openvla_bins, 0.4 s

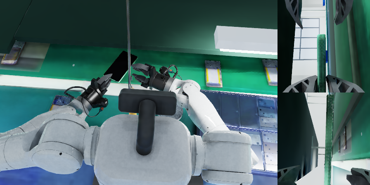R -22 -90 1139, -87 -40 27, 0 56 83, 57. L -123 -69 1130, 58 -67 46, 0 56 83, 8. Camera 1044, 0 -56 -83

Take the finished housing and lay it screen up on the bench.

125 126 129 128 128 128 92 128 128 128 128 128 128 0
